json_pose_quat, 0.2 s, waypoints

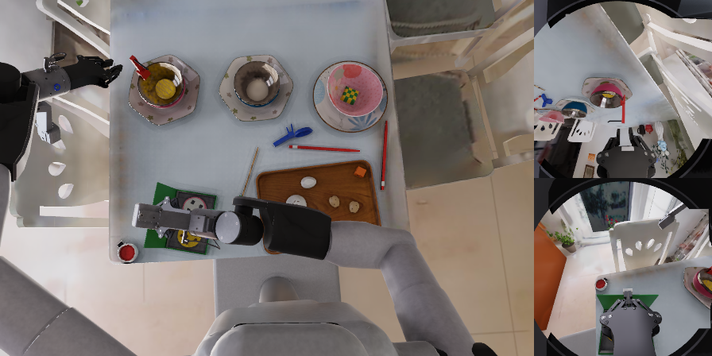R 268 282 143, 18 80 -58, 98 -22 0, 0. L 612 357 177, 52 -47 -71, 65 76 -3, 20. Camera 201 25 1012, 15 -1 -99, -6 -100 0
{"right": {"position": [0.268, 0.282, 0.143], "rotation": [0.288, -0.693, -0.555, -0.360], "gripper": 0.000}, "left": {"position": [0.612, 0.357, 0.177], "rotation": [0.351, 0.315, 0.870, -0.143], "gripper": 0.020}}

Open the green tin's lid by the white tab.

{"right": {"position": [0.272, 0.297, 0.140], "rotation": [0.287, -0.693, -0.555, -0.361]}, "left": {"rotation": [0.351, 0.315, 0.870, -0.142]}}
